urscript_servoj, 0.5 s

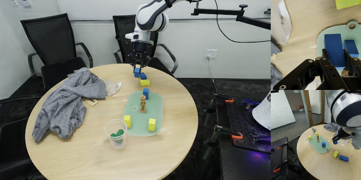R joints -49 46 30 -96 1 130 -120, 625 -184 138, 5 38 -92, -100 -2 -6, 30. Camera 405 574 651, 23 -73 -64, -96 -27 -3
servoj([-0.8578, 0.8028, 0.5282, -1.6795, 0.0131, 2.2767, -2.0926])
rq_move(169)

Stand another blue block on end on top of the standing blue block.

servoj([-0.9945, 0.8627, 0.6317, -1.7247, 0.1469, 2.0919, -2.2354])
rq_move(255)
